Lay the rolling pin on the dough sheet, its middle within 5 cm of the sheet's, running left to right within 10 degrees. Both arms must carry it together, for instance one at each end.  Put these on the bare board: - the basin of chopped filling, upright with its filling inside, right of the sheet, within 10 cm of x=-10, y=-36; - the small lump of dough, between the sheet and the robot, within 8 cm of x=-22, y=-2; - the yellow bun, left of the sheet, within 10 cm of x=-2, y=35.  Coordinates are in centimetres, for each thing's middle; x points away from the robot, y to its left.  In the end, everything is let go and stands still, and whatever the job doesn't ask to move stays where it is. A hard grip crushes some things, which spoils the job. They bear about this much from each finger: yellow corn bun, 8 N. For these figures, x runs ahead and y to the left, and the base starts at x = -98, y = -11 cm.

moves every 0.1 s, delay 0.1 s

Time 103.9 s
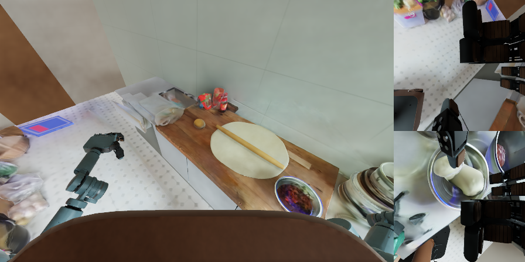C545 R683658215498600506524495597081e612629249 L392649360498599489450509586110e385628244 E500545

R502506502500502500511
R502505501e511499490
R502505502500502500500e512499487
R503503501
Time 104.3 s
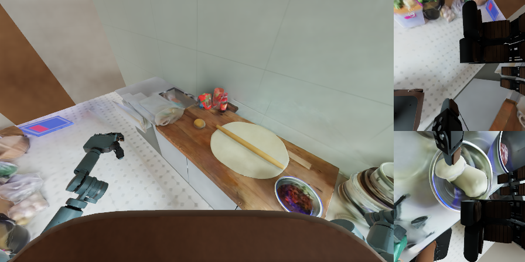C545 R684660216499600506527494596099e615629248 L392649360498599489450509586110e385628244 E500545

R502503501
R501503501500501500527
R502503501500501500527
R502503501500501500510e508499494
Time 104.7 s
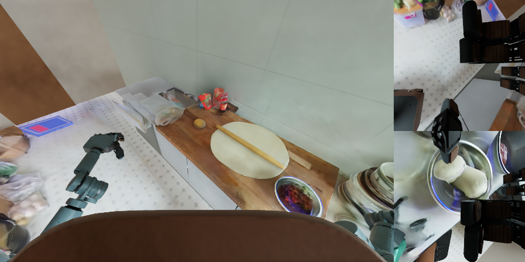C545 R685661216499600505528496596120e618628247 L392649360498599489450509586110e385628244 E500545

R501503501e508499493
R502502500
R501503500500501500500
R500502501
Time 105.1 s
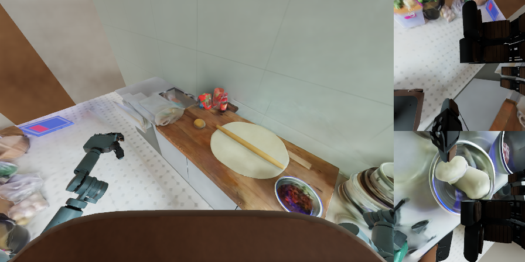C545 R686663217499600505529495596125e620628246 L392649360498599489450509586110e385628244 E500545

R500502501
R501502501
R501502501500501500500
R501503500
